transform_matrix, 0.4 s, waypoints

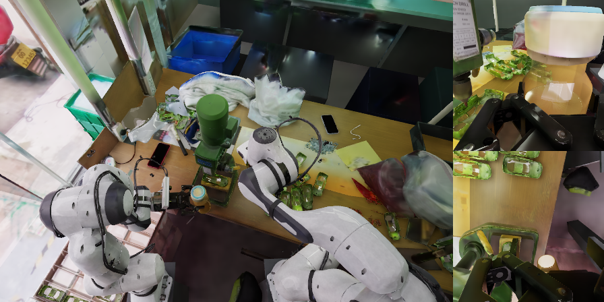R 312 -153 342, 0 0 -100, -98 18 0, 88. L 318 67 168, 6 -99 -10, -100 -6 1, 72. Camera -91 -37 1263, 52 -1 -86, -3 -100 -1
right matrix: -0.182 -0.983 0.000 0.312 -0.983 0.182 -0.003 -0.153 0.003 -0.001 -1.000 0.342; gripper: 0.088
left matrix: 0.015 -0.998 0.062 0.318 -0.097 -0.063 -0.993 0.067 0.995 0.009 -0.098 0.168; gripper: 0.072

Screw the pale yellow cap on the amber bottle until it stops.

right matrix: 0.096 -0.995 -0.001 0.333 -0.995 -0.096 -0.003 -0.159 0.003 0.001 -1.000 0.326
left matrix: 0.015 -0.995 0.102 0.287 -0.098 -0.103 -0.990 -0.089 0.995 0.005 -0.099 0.169; gripper: 0.032
